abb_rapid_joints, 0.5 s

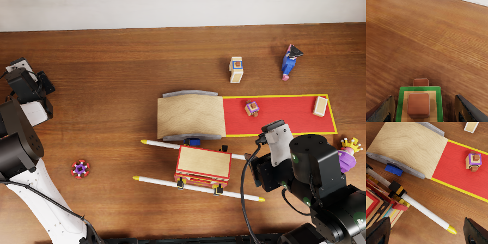R joints 23 42 43 -49 0 0, 214 -156 206, 61 26 -75, 39 -92 0, 65. L joints 25 138 80 30 -4 -2, 543 524 18, 75 44 -50, 51 -86 0, 54. Camera 66 30 793, 36 -1 -93, -3 -100 0
T_ROB_R: MoveAbsJ [23.1,41.8,42.6,-48.6,0.1,-0.1], vmax, fine, tool0;
T_ROB_R: g_MoveTo 65.1;
T_ROB_L: MoveAbsJ [24.7,137.9,80.1,29.5,-4.2,-2.3], vmax, fine, tool0;
T_ROB_L: g_MoveTo 53.8;

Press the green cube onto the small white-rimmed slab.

T_ROB_R: g_MoveTo 65.5;
T_ROB_L: MoveAbsJ [24.7,138.0,80.0,29.6,-4.1,-2.2], vmax, fine, tool0;
T_ROB_L: g_MoveTo 11.7;
